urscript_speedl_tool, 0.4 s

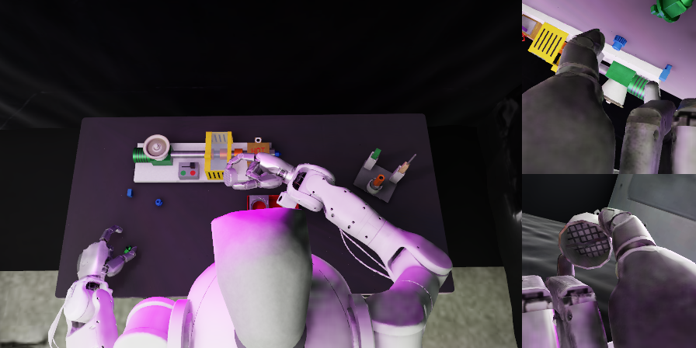R -72 1007 360, -92 -2 -40, 39 -30 -87, 43, tips -52 -68 202, -51 -122 201, -28 -77 98, -6 -78 91, 12 -85 82. L -396 1200 232, 44 75 49, -69 -7 72, 60, tips -54 62 199, -53 134 199, -26 79 99, -6 81 93, 13 87 83. Camera 1262, 0 94 35, 100 0 0

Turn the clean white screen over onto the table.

speedl(in_tool([0.000, 0.000, 0.000, 0.00, 0.00, 0.00]), a=5) # right
rq_move(186) # right
set_thumb([0.000, 0.000, 0.000]) # right
set_index([0.000, 0.000, 0.000]) # right
set_middle([0.000, 0.000, 0.000]) # right
set_ring([0.000, 0.000, 0.000]) # right
set_little([0.000, 0.000, 0.000]) # right
speedl(in_tool([0.062, -0.016, -0.027, 0.00, 0.07, -0.14]), a=5) # left
rq_move(87) # left
set_thumb([0.000, 0.000, 0.000]) # left
set_index([0.000, 0.000, 0.000]) # left
set_middle([0.000, 0.000, 0.000]) # left
set_ring([0.000, 0.000, 0.000]) # left
set_little([0.000, 0.000, 0.000]) # left
